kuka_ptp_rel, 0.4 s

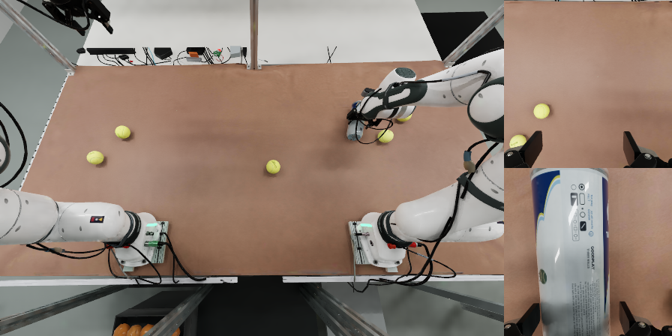R joints -2 20 1 -134 1 154 18, 518 -534 42, 0 0 -100, -32 -95 0, 89. L joints 0 -2 -2 -91 -1 96 -2, 572 512 507, 12 -3 -99, 2 -100 3, 89. Camera -52 15 936, 35 1 -94, 0 -100 -1

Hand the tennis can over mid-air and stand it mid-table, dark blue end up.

R: PTP_REL {A1 0.04, A2 1.00, A3 -0.02, A4 0.20, A5 -0.02, A6 0.80, A7 0.02}
L: PTP_REL {A1 -1.10, A2 -2.88, A3 -1.46, A4 -4.98, A5 -0.84, A6 2.07, A7 -2.45}
